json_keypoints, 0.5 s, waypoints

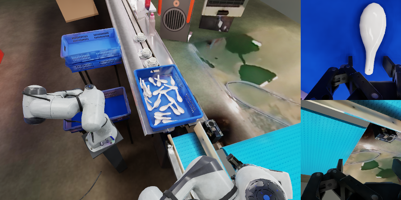R 354 -362 404, 52 0 -85, 0 100 0, 88. L 67 670 -210, -1 -3 -100, 94 35 -2, 59. Camera -19 -244 1051, 35 47 -81, 80 -59 0
{"right": {"points": [291.5, -361.4, 506.8, 354.0, -416.0, 404.5, 353.9, -307.6, 404.0]}, "left": {"points": [68.0, 673.1, -89.8, 103.4, 683.6, -210.5, 29.6, 656.3, -208.9]}}

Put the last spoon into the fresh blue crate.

{"left": {"points": [67.8, 674.7, -93.7, 103.9, 686.1, -214.3, 29.8, 658.9, -213.1]}}
